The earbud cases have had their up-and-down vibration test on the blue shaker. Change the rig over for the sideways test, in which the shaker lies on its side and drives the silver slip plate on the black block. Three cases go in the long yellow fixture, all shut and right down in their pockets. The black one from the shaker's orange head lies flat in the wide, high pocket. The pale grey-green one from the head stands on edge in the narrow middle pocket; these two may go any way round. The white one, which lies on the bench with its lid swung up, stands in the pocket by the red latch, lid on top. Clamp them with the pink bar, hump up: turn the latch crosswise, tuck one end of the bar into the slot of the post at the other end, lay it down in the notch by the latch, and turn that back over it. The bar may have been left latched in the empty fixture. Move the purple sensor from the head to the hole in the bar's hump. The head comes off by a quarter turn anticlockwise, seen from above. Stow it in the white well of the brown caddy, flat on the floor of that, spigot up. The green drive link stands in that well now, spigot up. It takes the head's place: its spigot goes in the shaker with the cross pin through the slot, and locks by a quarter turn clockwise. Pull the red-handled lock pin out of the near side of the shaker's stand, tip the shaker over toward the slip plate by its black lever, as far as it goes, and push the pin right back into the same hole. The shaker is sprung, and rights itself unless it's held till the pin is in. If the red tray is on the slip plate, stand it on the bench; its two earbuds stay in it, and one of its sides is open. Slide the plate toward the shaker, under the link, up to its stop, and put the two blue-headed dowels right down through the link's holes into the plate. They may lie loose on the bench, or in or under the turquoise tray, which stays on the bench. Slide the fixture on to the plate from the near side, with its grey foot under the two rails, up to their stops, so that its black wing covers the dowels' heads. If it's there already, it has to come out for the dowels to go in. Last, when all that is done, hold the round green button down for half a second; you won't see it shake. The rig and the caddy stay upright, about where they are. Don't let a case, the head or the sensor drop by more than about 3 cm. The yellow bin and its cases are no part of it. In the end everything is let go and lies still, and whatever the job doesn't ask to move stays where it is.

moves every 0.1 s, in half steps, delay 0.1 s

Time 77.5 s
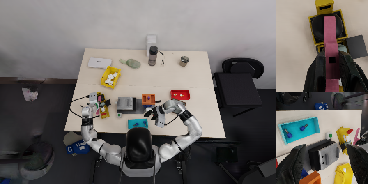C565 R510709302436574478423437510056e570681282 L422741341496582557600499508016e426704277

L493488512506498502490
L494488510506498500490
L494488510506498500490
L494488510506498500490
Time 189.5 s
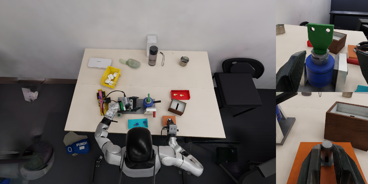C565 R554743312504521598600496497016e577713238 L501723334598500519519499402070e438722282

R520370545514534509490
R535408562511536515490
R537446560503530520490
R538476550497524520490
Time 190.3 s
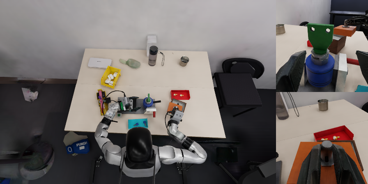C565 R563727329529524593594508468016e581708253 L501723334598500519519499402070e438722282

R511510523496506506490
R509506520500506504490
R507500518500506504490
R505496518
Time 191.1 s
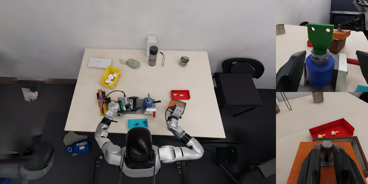C565 R565731334533531589592509463016e580712258 L501723334598500519519499402070e438722282

R502486506
R500484506506500500490
R500484506508500500490
R500484506508500500490
R500484506508500500490
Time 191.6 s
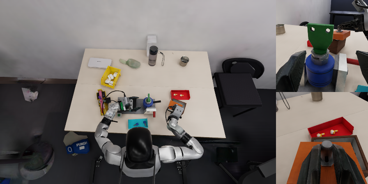C565 R565732334533532589592510462016e579712258 L501723334598500519519499402070e438722282

R500484506506500500490
R500490504
R500494502
hold
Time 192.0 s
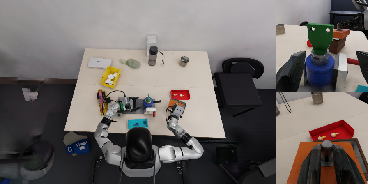C565 R565730335533530590592511462016e579712258 L501723334598500519519499402070e438722282

hold
R514498507
R527496515
R541500518
R543502518498504502490
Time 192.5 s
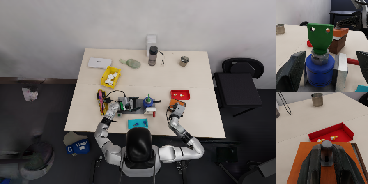C565 R569729337533528590592510463016e580710258 L501723334598500519519499402070e438722282

R530502511
R516510507
R506516502
R504518502
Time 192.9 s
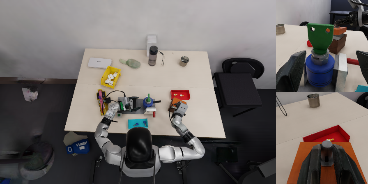C565 R572730338534529590592511462016e580710258 L501723334598500519519499402070e438722282

R502516500
R504512500
R504510502
R508508502
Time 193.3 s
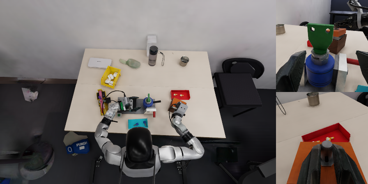C565 R573732338534529590592511462016e580711258 L501723334598500519519499402070e438722282

R510508504
R510508502500500496490
R508508502502500492490
R502510500507500486490
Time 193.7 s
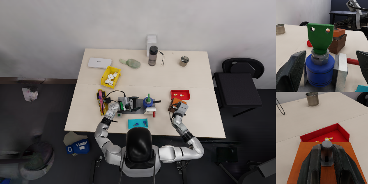C565 R574733339534528590592509462016e579712258 L501723334598500519519499402070e438722282

R500514498509502482490
R496514496509502480490
R496514496509502480490
R498510496507500486490
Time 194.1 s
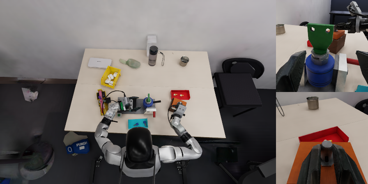C565 R573734339536519591593502463016e578715258 L501723334598500519519499402070e438722282

R500506498502500492490
R502504498
R502504498
R502504498
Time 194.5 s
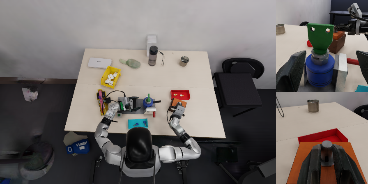C565 R573735339537517592593500463016e578717257 L501723334598500519519499402070e438722282

R502504498
R502504498
R502504498
hold
R498508498
R496514498
R496518498
R494516498
R494510500
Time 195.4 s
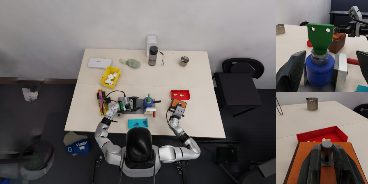C565 R573738338537517591593499462016e577718257 L501723334598500519519499402070e438722282

R492510500
R492514500
R492510500
R492506500
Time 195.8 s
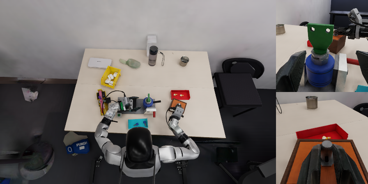C565 R572740338538517591592499462016e576719257 L501723334598500519519499402070e438722282

R494502502
R494502502
R494502502
R494502500
R494502500
R496502500
R496502500
R496502500
R496502500
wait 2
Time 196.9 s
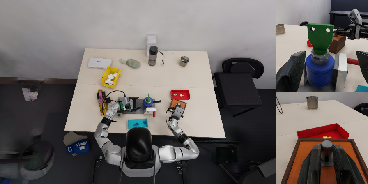C565 R572740338537516591593499462016e576720257 L501723334598500519519499402070e438722282

hold
R498502500500500500519 L506508494514506507500
R498502500500500500519 L513514487529510515500
R483488479500500498513 L515520483539512520500
R470474459498498496500 L517520481539512520500
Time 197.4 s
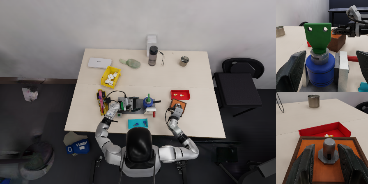C565 R570740337536517592593500463033e576720257 L502725332599504516515513402070e439722282

R470476463 L513514487527510513500
R461464482498494494500 L511512488523508513500
R452452496498494490500 L511510488524508511500
R440446497495490488500 L511512486527510513500
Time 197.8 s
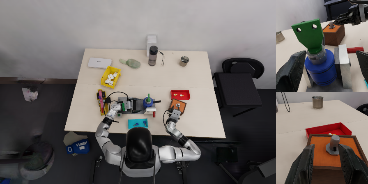C565 R562732333533515593594496467033e578717257 L504727330599510512508529405070e439722282

R460474494492494492500 L508506490520508509500
R460478498486490489500 L506508490520508511500
R454472504485486485500 L509510488522508511500
R442464505485482483500 L509512486525508513500
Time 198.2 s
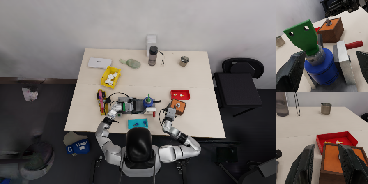C565 R553725334527516595596490475033e577714264 L505729329599514508502542409070e440722283

R444472507479478481500 L511512484533510516500
R441474511475474479500 L511512478539514518500
R451484518471472477500 L513514477541514520495
R459496520469470477500 L513514475541514520495
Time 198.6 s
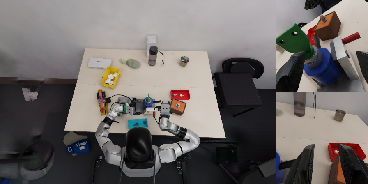C565 R541716337512523597597477493033e576709273 L507731326597523506491559420068e439722283

R473504525467472476500 L515514475543514520492
R477504527469472477500 L515514475543516518494
R483506525469472477500 L515514475543514518491
R487508525469472477500 L515514475543514518494
